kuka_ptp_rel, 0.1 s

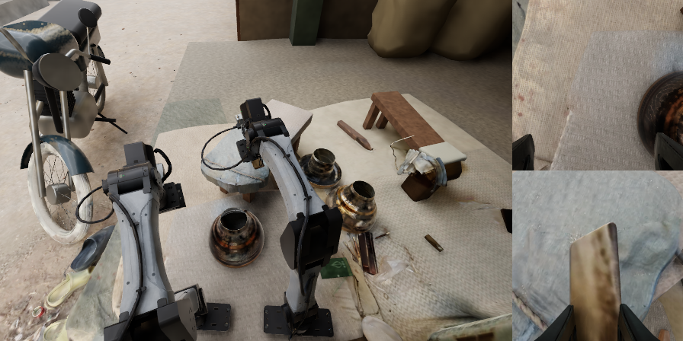R joints 22 102 112 -63 4 -5, 423 6 295, 59 16 -79, 40 -91 12, 29. L joints 23 68 83 -80 -2 -1, 220 247 266, 37 19 -91, 40 -91 -3, 79. Camera -120 -28 802, 67 3 -74, 5 -100 1

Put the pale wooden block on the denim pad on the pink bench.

R: PTP_REL {A1 1.53, A2 2.73, A3 3.28, A4 -0.34, A5 0.71, A6 0.28}
R: GRIP(18.2)
L: GRIP(79.8)
